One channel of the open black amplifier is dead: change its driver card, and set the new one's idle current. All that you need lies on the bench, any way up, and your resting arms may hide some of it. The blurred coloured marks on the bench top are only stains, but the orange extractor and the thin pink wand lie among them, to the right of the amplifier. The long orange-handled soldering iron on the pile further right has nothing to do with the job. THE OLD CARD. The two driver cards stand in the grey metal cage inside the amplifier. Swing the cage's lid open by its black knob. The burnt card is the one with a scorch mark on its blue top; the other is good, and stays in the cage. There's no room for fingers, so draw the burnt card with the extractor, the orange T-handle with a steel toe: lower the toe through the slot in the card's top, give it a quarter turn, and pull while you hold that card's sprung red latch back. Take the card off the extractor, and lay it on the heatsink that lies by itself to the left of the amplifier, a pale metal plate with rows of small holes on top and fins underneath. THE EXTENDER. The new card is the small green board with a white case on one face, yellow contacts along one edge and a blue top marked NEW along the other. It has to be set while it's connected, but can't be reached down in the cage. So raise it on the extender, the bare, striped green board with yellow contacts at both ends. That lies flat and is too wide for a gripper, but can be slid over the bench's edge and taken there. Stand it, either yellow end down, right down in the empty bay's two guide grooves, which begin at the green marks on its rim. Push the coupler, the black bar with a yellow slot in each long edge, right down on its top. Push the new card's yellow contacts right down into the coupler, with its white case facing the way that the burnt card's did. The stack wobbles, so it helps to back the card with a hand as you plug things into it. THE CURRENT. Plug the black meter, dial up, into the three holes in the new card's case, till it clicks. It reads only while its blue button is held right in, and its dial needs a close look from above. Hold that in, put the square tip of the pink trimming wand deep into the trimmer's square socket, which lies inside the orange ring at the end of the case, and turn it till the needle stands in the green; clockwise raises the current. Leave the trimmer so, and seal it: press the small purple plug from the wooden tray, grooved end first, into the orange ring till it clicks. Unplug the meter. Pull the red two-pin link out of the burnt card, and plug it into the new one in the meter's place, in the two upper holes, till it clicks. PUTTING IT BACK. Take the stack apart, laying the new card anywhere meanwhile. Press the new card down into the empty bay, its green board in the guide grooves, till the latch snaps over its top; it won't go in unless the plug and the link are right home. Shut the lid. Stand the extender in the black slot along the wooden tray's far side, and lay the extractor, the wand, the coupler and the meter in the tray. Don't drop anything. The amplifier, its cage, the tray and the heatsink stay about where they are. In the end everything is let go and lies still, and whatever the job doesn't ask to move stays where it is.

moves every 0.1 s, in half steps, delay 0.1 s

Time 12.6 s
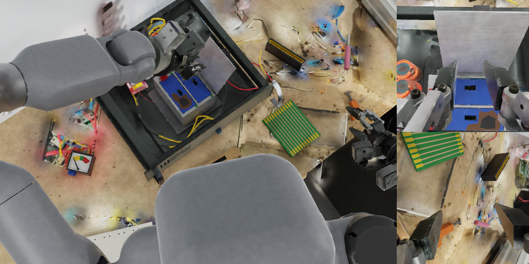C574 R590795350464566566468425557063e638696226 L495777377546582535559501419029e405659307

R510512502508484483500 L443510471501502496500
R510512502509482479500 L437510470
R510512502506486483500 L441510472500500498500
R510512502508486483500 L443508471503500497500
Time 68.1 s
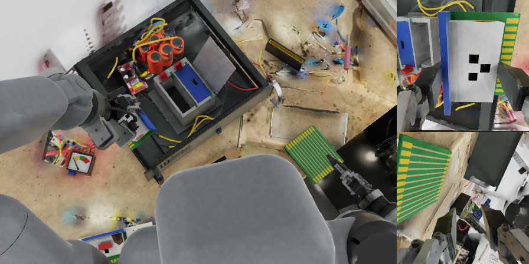C574 R579802325444526579451413494031e625711209 L457772339528594520424534444055e416622283

R519506478501522531500
R519516478501522533500
R519524478501522533500
R519548480499524531500 Le487506495
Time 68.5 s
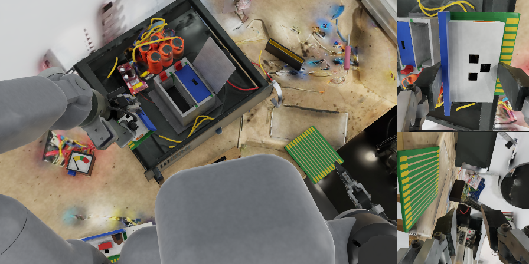C574 R582802321453512587472404498031e617718204 L457772339528594520424534444055e415623283

R519566480501524531500 Le485506495
R514576485502520529500
R510576490499516524500 L502498502
R507566495500514520500
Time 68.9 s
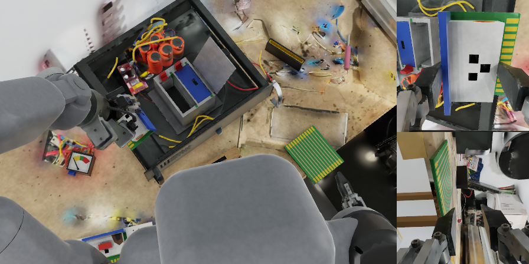C574 R586814317464502593493400500031e609731204 L457772339528594520425534444055e414623282

R502538498500508510500
R491518514
R485504523
R480502526
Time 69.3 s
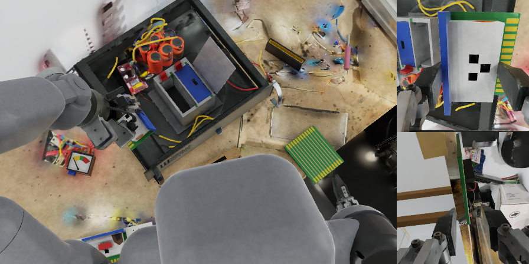C574 R586821318469501595499400501031e604739207 L457772339528594520425534444055e414623282

R486500517502502502500
R489500514
R489502512
R491500514
